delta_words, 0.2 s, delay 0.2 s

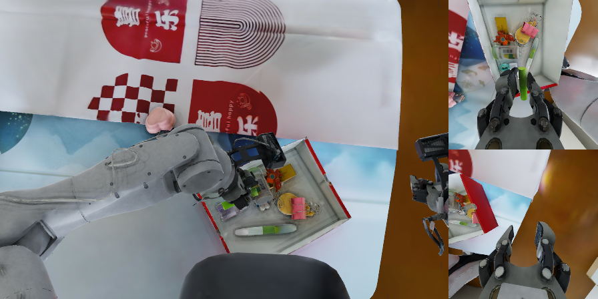R 401 1095 156, -11 87 49, 98 0 21, 46. L 47 1132 126, 41 90 -14, 37 -30 -88, 15. Camera 1287, 0 98 19, 100 0 0

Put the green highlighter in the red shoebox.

R right 0 close 1 L right 43 down 56 near 84 tipnear 8 cw 17 tipright 3 close 15
